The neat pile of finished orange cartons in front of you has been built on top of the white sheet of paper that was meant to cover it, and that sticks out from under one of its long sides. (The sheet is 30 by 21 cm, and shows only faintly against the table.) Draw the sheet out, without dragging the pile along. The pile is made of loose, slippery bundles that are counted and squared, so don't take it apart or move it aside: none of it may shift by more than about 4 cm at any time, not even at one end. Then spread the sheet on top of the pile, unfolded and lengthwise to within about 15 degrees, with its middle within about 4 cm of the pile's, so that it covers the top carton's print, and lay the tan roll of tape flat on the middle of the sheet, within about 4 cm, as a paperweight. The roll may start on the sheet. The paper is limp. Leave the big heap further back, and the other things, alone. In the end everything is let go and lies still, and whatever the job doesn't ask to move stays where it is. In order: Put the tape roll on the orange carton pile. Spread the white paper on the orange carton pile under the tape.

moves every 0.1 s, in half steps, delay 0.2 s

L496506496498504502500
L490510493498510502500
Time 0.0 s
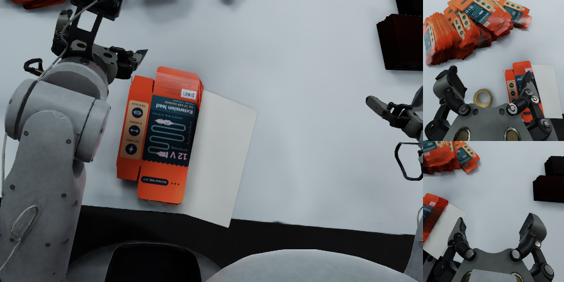C568 R645659323484556581598500520121e633654204 L500658333517560578597501478121e480652212

L475524483494520506500
L463536476491528513500
L446548467487538517500
L440556461485546517500
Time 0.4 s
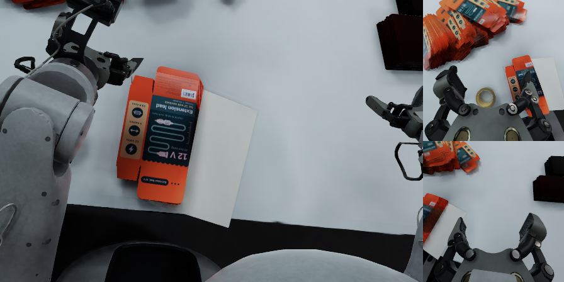C568 R645659323484556581598500520121e633654204 L499661331525562574594503466121e475650211

L430560460485548519500
L430560458485550519500
L432558460485550519500
L434558460483550521500e403432527
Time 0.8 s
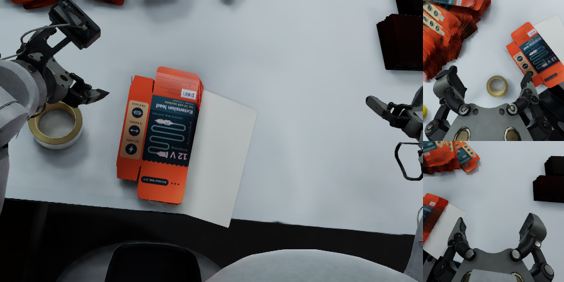C568 R645659323484556581598500520121e633654204 L489672323541572555575508434121e458644212

L446550467485548519500e400418542
L452548471485548519500
L467538480487542517500
L469530484489536519500e434380576
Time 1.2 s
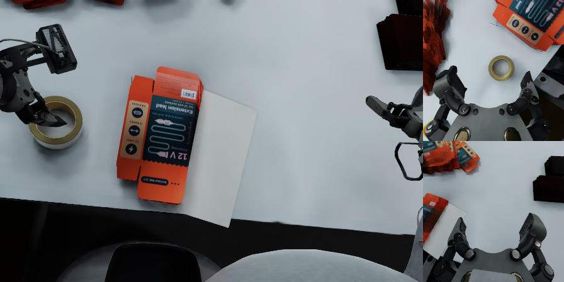C568 R645659323484556581598500520121e633654204 L479682316548582531544508411121e440630218

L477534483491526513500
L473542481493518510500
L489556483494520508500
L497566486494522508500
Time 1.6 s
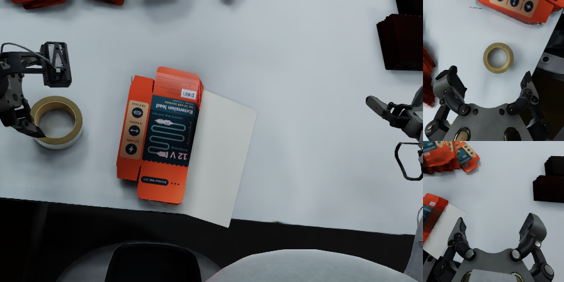C568 R645659323484556581598500520121e633654204 L475690312546588514522504403121e428611231

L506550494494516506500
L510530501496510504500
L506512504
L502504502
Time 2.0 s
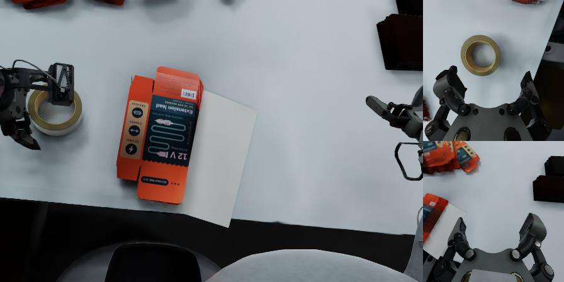C568 R645659323484556581598500520121e633654204 L475701310542590505509501400121e429609238

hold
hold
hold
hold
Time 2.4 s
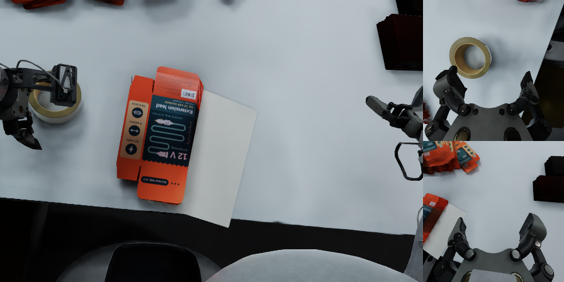C568 R645659323484556581598500520121e633654204 L475702310542591504508501400121e430610240

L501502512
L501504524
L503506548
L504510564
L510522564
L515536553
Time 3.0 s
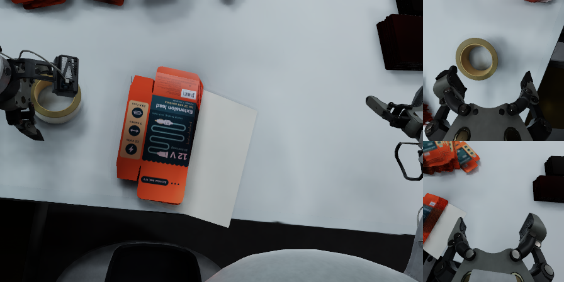C568 R645659323484556581598500520121e633654204 L476703316543590504508500400121e433610246

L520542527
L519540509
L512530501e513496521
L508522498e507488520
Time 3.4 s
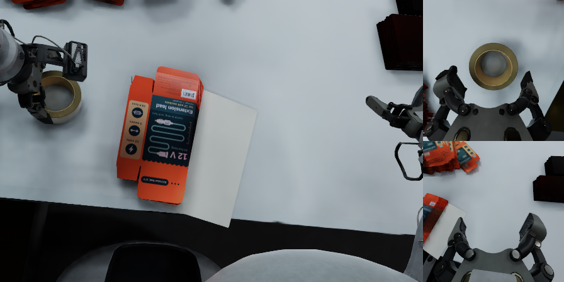C568 R645659323484556581598500520121e633654204 L479710325542591504508501400121e440613255

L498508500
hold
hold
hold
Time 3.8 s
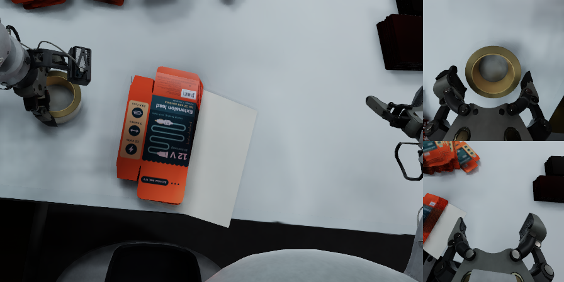C568 R645659323484556581598500520121e633654204 L480714325542591504508501400121e442613258

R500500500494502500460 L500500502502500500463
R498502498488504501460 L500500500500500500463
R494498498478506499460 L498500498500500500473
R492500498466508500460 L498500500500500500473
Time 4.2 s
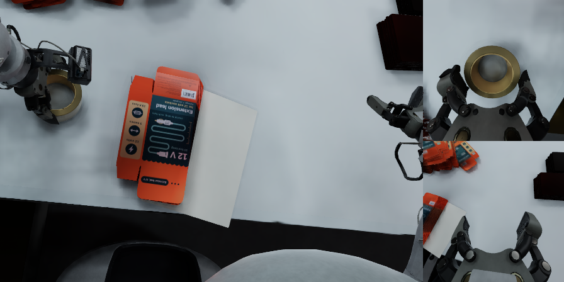C568 R645659322485559579598501518100e634654205 L480714325542591504508501400112e442612258

R488494501456512500460e570470572 L498482500500500500473e490474507
R488494501448514499470e680398560 L500464500e482462505
R494496498446512495485 L500432502
R519506487437514487495e679298586 L506410500
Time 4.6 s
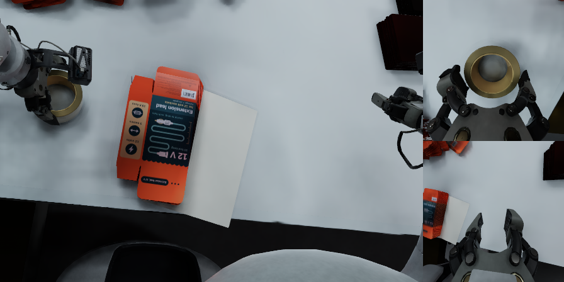C568 R641660321487579560599509509044e643648216 L480712324542590504508500400112e441610258

R527502488439516487500e608302602 L538424492502506496490
R522496493439518489500e552310613 L567448484504510494490
R520494493435522492500e513316621 L608478464501514490490
R520492493429526492500e477314631 L628490457501516488490e513502517
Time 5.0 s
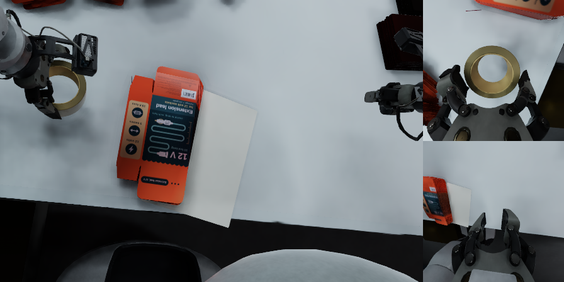C568 R637663319491596526599510498035e672618232 L485698323543590503506501400112e436603256

R524488495431526490500e453322627 L629500451499518488490e521508525
R526482499437526487500e429336622 L616502456500518492490
R528482504457522486500e435376590 L590508469500512494490
R523486509477518485500e449420557 L575512474500508494490
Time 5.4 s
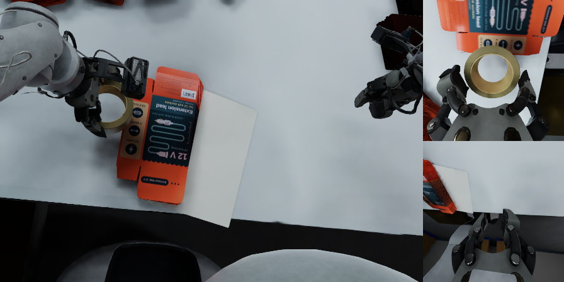C568 R633666316490599489599509488035e670596249 L509697315549587499495501400112e438603259

R488518499501506488500 L541520482
R447556475512500493500 L521522487
R423580456514498497500 L506514496
R413592449518498497500 L504506498
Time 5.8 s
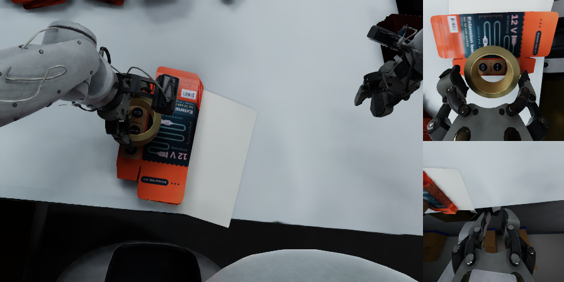C568 R633668316496598480598500478035e663584259 L521699311551586497491502400112e442607262

R405598443518498497500 Le505488512
R403598439518496499500 Le503486512
R403600439518496499500
R400600437516498497500 L502496502
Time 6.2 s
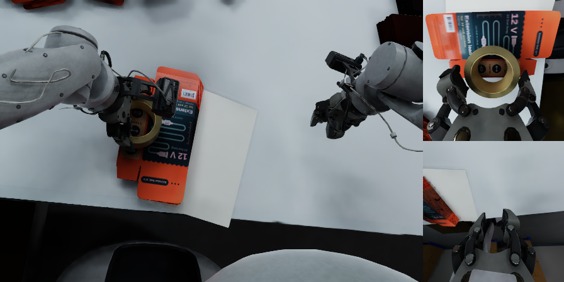C568 R616686308500600495597499478035e664593257 L521701310551586496491501400112e443607263

R411594445518498493500
R413592451520496491500e432538546
R425580450514496493500e440552529
R437562453508494498500
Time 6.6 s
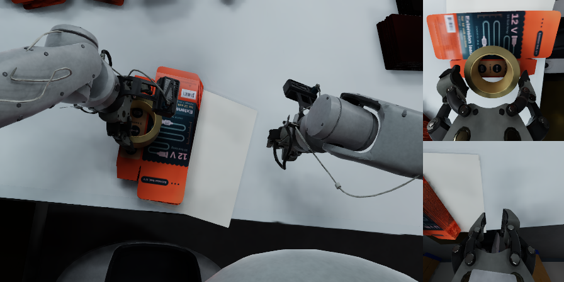C568 R598704299501600510597501476035e657599262 L521700310551586496490501400112e443606263

R461538474506498500500 Le503486510
R475526479502500500500 Le505486512
R490512493e483496513
R496504496e487488513
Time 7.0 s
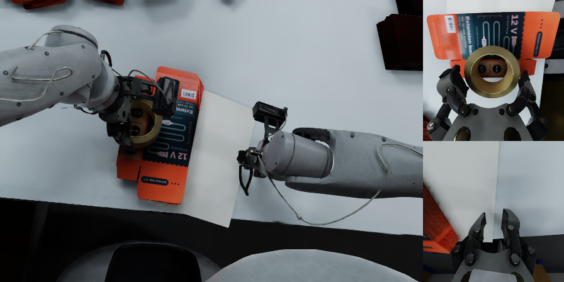C568 R588715293503599517598500478035e649608266 L521700310552586496491501400112e443605264

R500498506
hold
hold
hold
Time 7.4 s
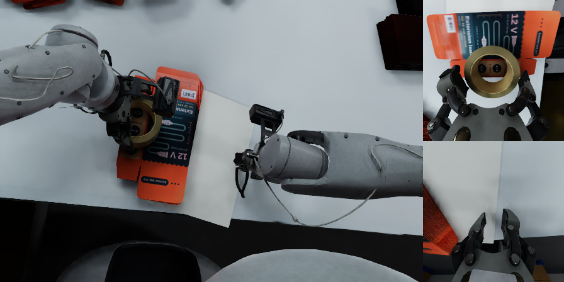C568 R587716292503599517598500478035e647608267 L521700310551586496490501400112e443604264

hold
hold
hold
R502504500
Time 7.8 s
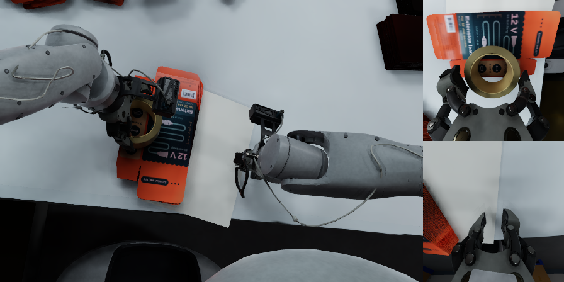C568 R587716292503599517598500478035e647608267 L521700310551586496491501400112e443604264

R502510500500498500500
R502512498
R500512498e479480519
R500512498e473476524
R504506506
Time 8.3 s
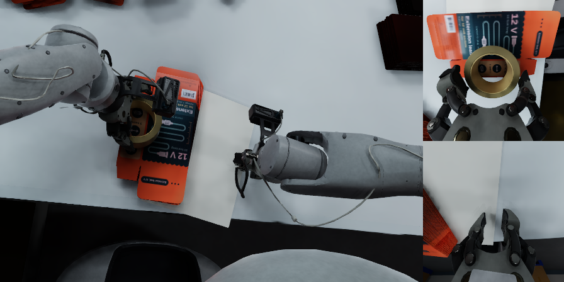C568 R587718292503599517598501479035e646608268 L521700310552586496491501400112e443604264

R502508502
R500510500
R500510498e475480517
R500500500
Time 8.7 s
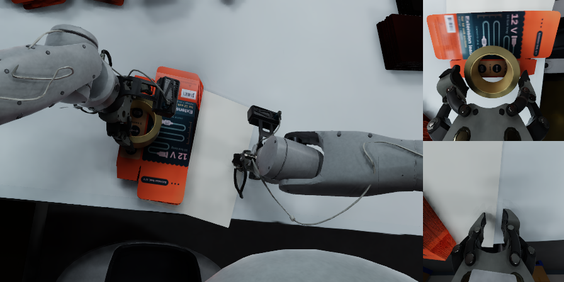C568 R587719292503598517598500479035e643605270 L521700310552586496491501400112e443604264

R500500500500500500500
R506504492
R506504492
R504502496
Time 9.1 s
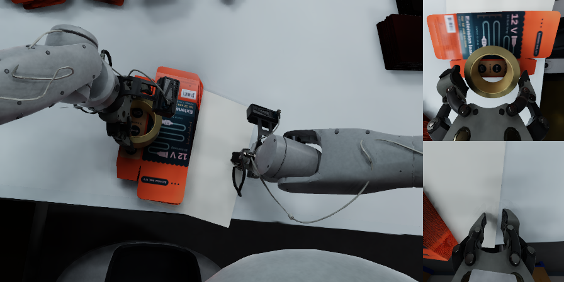C568 R586719293503598518598501478033e641603272 L521700310552586496491501400112e443604264

R502502496
R502502496
R502506496500500500467 L498510502
R502510496500500500467 L498520504498498500490
R504508496498500498479e483488511 L490526501
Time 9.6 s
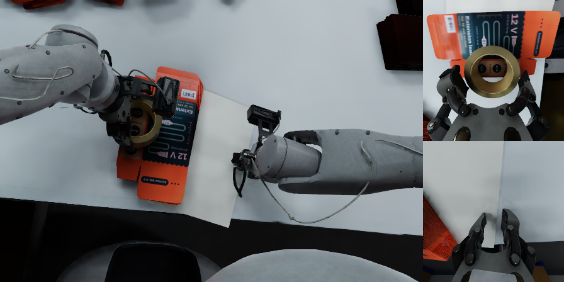C568 R587720293502598518598501478027e641603272 L522700310552586496490502400112e443604265

R502506496498500500492e479482513 L486526495
R502504496500498498492 L480526493
R502504496500498498492 L473528491
R502504496 L473526491
